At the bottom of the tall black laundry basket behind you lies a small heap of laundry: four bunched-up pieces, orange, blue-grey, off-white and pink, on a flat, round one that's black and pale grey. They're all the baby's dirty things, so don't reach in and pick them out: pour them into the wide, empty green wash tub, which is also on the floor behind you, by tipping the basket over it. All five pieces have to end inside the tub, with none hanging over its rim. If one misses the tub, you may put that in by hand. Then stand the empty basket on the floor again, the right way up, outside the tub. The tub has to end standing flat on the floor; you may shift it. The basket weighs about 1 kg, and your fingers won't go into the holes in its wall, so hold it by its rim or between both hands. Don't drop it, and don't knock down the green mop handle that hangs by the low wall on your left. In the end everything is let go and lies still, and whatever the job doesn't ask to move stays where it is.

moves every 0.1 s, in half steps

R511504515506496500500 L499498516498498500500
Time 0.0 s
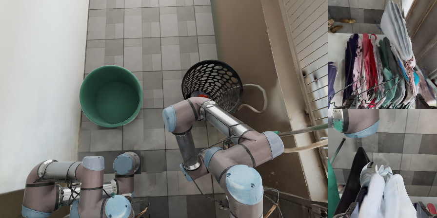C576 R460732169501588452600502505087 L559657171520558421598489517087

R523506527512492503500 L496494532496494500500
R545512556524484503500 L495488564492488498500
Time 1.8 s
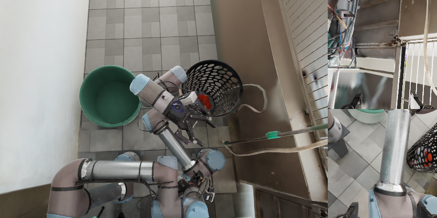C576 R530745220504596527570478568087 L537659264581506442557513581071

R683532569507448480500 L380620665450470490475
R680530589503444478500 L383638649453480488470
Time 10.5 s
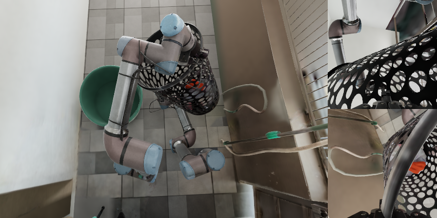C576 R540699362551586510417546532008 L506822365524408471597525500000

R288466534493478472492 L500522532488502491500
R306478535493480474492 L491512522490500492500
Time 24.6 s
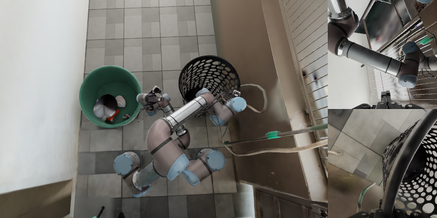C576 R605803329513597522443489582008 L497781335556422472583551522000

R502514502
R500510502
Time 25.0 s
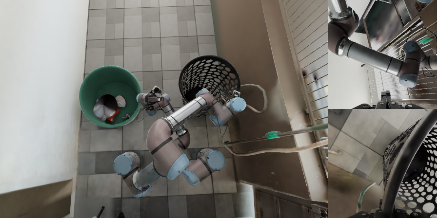C576 R605804329514596523444489582008 L496781335556422472583551521000

R498504500
R498504500
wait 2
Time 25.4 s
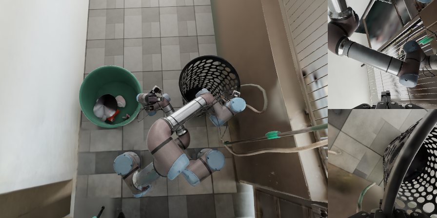C576 R605805329514596522444489582007 L496781335556422472583551521000

hold
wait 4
R500498500500500500540 L500500500500498502540
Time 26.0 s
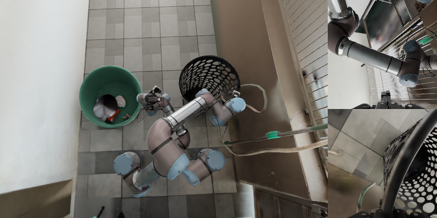C576 R605805329514596522444489582007 L496781335556422472583551521000

R500496500500500500540 L500500500500498502540
R498486498500500500540 L500500500500500500540
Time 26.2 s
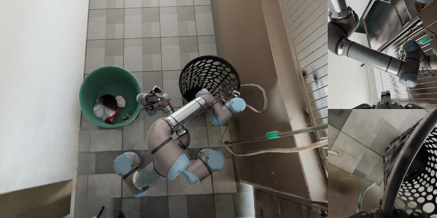C576 R605805329513597522444489582012 L497781335556422473583552522005

R496476496500500500540 L500500500500500500540
R495438488500500500540 L500500500500500500540
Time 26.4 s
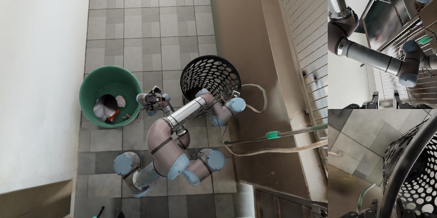C576 R604805328513597522444489582038 L497781335556422473583552522031

R491402482500500500540 L500500500500500500540
R487370473500500498540 L500500500500500500540
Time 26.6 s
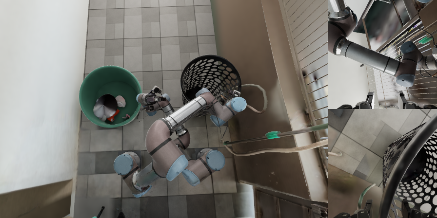C576 R604800328513597522444489582051 L497781335556422473583552522043

R486350467500500498540 L500500500500500500540
R486358467500500498533 L500500500500500500540
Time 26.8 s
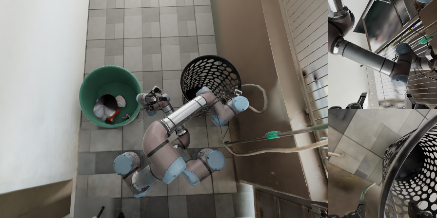C576 R603792326513597522444489582074 L497781335556422473583552522066

R487372471500500498521 L500500500500500500527
R491408478500500498507 L500500500500500500514
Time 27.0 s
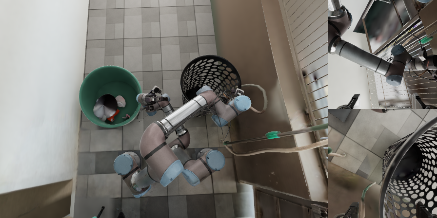C576 R602785324513597522444489582087 L497781335556422473583552522082

R495438486 L500500500500500500508
R498462490
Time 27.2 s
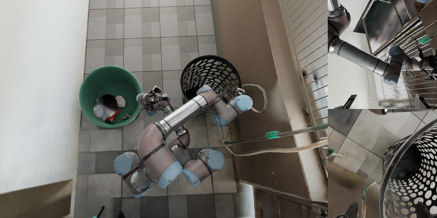C576 R601781323513597521443489582087 L497781335556422473583552522087

R502476494
R502484496
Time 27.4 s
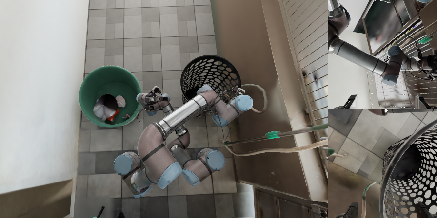C576 R601780323513597521443489582087 L497781335556422473583552522087

R504488496
R502494498
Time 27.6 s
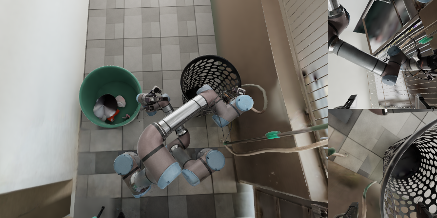C576 R601778323513597522443489582087 L497781335556422473583552522087

hold
hold
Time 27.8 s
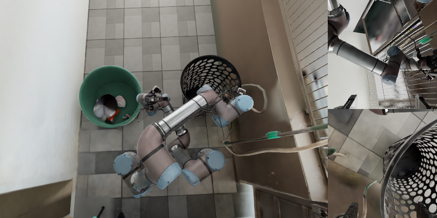C576 R601778323513597522443489582087 L497781335556422473583552522087

hold
hold
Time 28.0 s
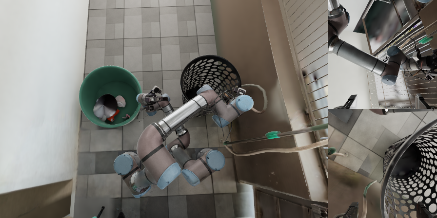C576 R601778323514597522443490582087 L497781335556422473583552522087

hold
hold
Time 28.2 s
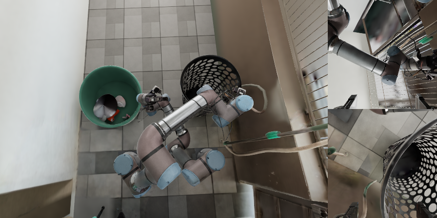C576 R601778323514597522443490582087 L497781335556422473583552522087

hold
hold
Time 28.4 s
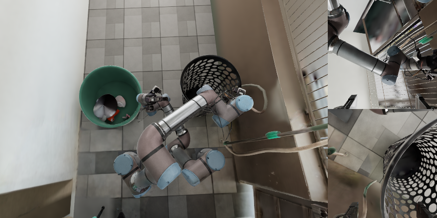C576 R601778323514597522443490582087 L497781335556422473583552522087

hold
hold
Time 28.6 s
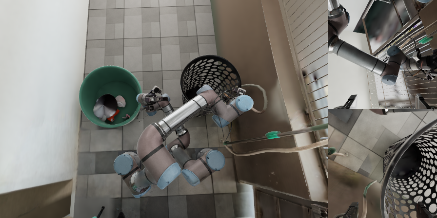C576 R601778323514597522443490582087 L497781335556422473583552522087

hold
hold
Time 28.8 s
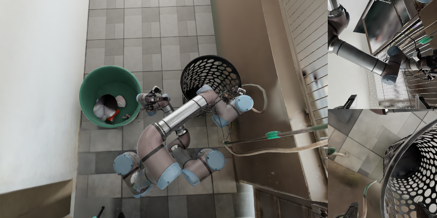C576 R601778323514597522443490582087 L497781335556422473583552522087

hold
hold
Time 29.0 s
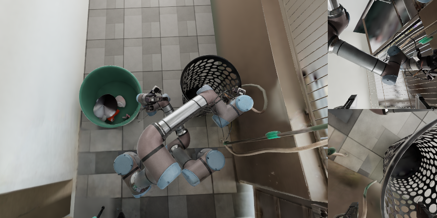C576 R601778323514597522443490582087 L497781335556422473583552522087

done
